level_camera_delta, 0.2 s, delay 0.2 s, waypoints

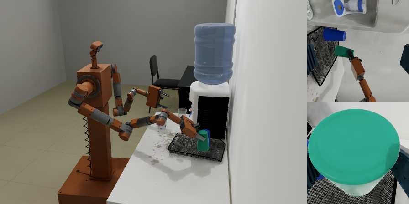R 304 784 1530, 82 57 6, 2 7 -100, 63. L 97 690 1902, 82 13 -55, 16 -99 0, 87. Base. Camera 922, 0 34 94, 100 0 0

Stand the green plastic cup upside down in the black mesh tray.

R503508516492486509495 L500500500501500501501 B499499500
